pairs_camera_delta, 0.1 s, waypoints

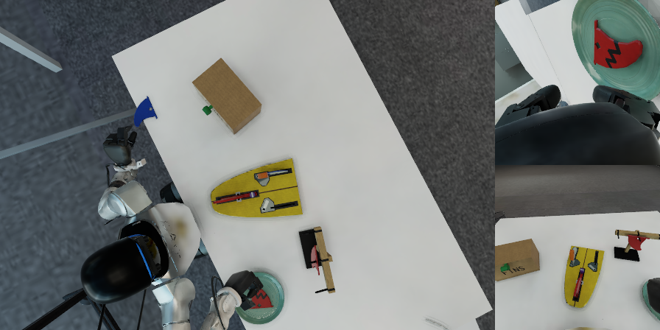R 18 418 928, 49 72 49, 4 -59 81, 35, tips -24 60 122, -24 109 123, -53 48 55. L -416 -124 1052, 34 -82 46, 3 -48 -88, 30, tips 25 62 121, 29 108 118, 58 47 55. Camera 1049, 0 -4 -100

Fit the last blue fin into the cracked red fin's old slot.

R: position x=+1 y=+0 z=-1 rotation rx=+0.2 ry=+0.0 rz=+0.0 grip=+5 thumb thumb_x=+0 thumb_y=+1 thumb_z=+0 index index_x=+0 index_y=-1 index_z=+0 middle middle_x=+0 middle_y=+0 middle_z=+0 | L: position x=+1 y=+1 z=+3 rotation rx=+0.6 ry=-0.1 rz=+0.4 grip=+6 thumb thumb_x=+0 thumb_y=+2 thumb_z=+0 index index_x=+0 index_y=-1 index_z=+0
